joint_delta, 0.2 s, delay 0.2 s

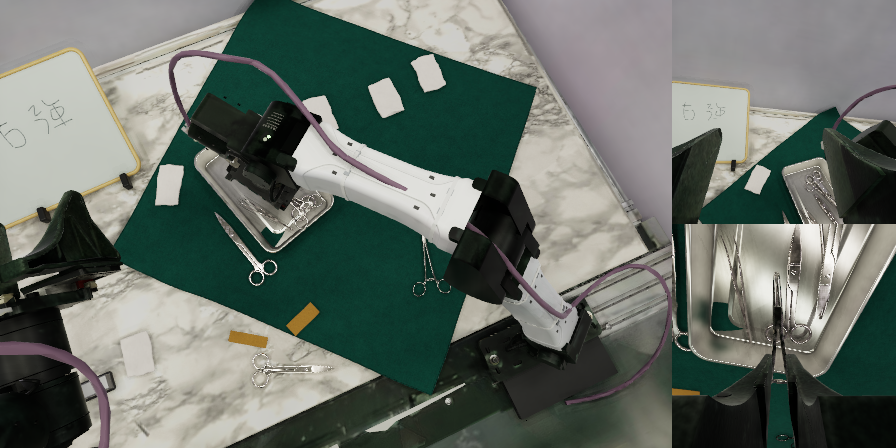R joints 39 133 123 -65 3 5, 382 -10 86, 23 12 -96, 54 -84 2, 13. L joints -19 56 50 13 -14 -12, 358 222 372, 99 -8 12, -10 -97 24, 88. Camera 155 -2 774, 21 -9 -97, -40 -91 0

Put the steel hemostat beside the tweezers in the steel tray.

R490572589482480469487
